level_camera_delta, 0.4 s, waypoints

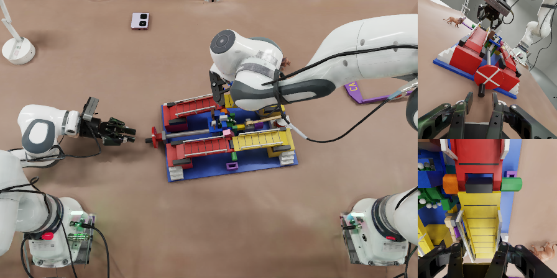R 139 908 494, 32 95 5, -16 0 99, 52. L -285 966 377, 93 35 -8, 12 -52 -85, 38. Camera 1027, -1 94 35, 100 1 0

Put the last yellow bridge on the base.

R497501499500500496460 L500500500500499500499
